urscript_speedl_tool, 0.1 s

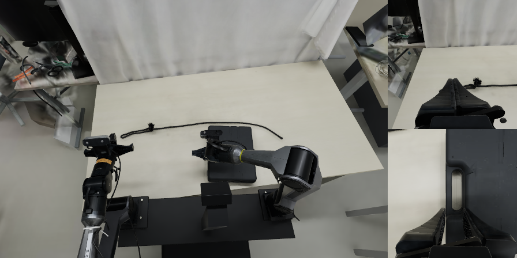R 69 842 308, 5 95 31, 100 -3 -4, 25. L -311 694 322, -12 42 90, 99 0 13, 0. Camera 956, -1 89 45, 100 1 0

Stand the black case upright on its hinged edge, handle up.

speedl(in_tool([0.000, 0.000, 0.000, 0.00, 0.00, 0.00]), a=5) # right
rq_move(188) # right
speedl(in_tool([0.015, 0.002, -0.007, -0.02, 0.00, 0.02]), a=5) # left
rq_move(255) # left
